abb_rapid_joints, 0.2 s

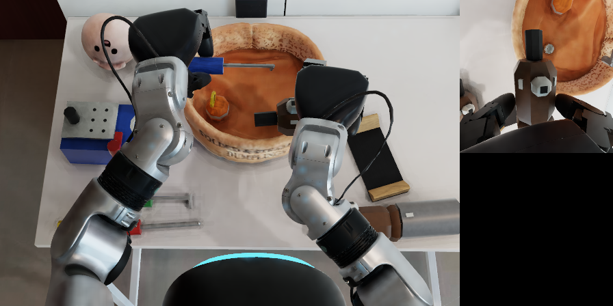R joints -39 -10 35 9 -88 52 42, 382 -79 118, 20 0 -98, 98 6 20, 49, tips -17 55 129, -18 113 126, -50 44 58. L joints -55 19 -33 15 47 46 -30, 426 72 167, 14 -33 -93, 98 -9 18, 21, tips 8 70 122, 10 97 128, 46 41 54. Camera 1 3 849, 40 4 -92, 3 -100 -3
T_ROB_R: MoveAbsJ [-39.3,-10.3,35.0,9.4,-88.5,52.2,42.0], vmax, fine, tool0;
T_ROB_R: g_MoveTo 49.0;
T_ROB_R: Set_thumb [-17.1,55.3,128.5];
T_ROB_R: Set_index [-18.5,113.4,126.2];
T_ROB_R: Set_middle [-50.2,43.9,58.3];
T_ROB_L: MoveAbsJ [-55.3,19.3,-32.7,15.4,47.2,46.0,-29.5], vmax, fine, tool0;
T_ROB_L: g_MoveTo 21.0;
T_ROB_L: Set_thumb [8.1,69.6,122.2];
T_ROB_L: Set_index [10.1,97.2,128.4];
T_ROB_L: Set_middle [46.1,40.8,54.3];

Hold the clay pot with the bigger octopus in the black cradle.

T_ROB_R: MoveAbsJ [-44.3,-7.0,32.1,19.4,-84.7,50.8,34.1], vmax, fine, tool0;
T_ROB_R: g_MoveTo 1.7;
T_ROB_R: Set_thumb [-17.0,55.5,128.5];
T_ROB_L: g_MoveTo 5.8;
T_ROB_L: Set_thumb [8.1,69.8,122.1];
T_ROB_L: Set_index [10.3,98.0,128.7];
